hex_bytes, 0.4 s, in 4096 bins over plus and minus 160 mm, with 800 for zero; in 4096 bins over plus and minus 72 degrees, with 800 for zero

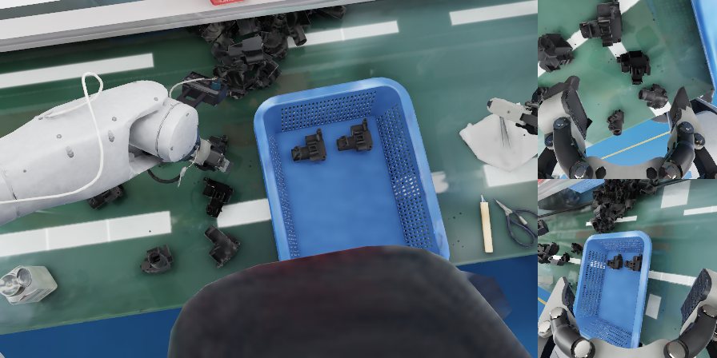R 359 687 256, -58 53 61, 80 52 30, 121. L -117 851 203, 14 99 5, 91 -11 -39, 91. Camera 1007, 0 98 19, 100 0 0

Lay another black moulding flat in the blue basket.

80080080080080080000052B3B97D68078244FC3F3
